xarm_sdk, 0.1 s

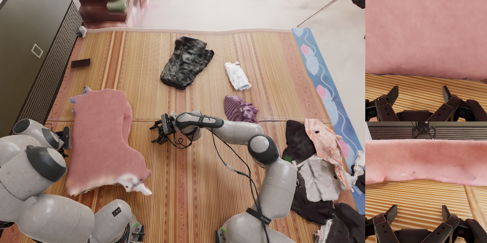R 503 213 34, -24 88 -42, 97 26 0, 89. L 371 677 80, 3 1 -100, -96 -27 -4, 89. Camera 75 5 1134, 44 1 -90, 6 -100 2
right.set_servo_cartesian([502.6, 212.8, 34.4, -179.3, -65.2, 104.5])
right.set_gripper_position(845)
left.set_servo_cartesian([371.0, 676.7, 80.1, -177.9, 0.1, -74.5])
left.set_gripper_position(848)

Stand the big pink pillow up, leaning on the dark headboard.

left.set_servo_cartesian([387.4, 665.9, 73.2, -179.9, -0.1, -76.6])
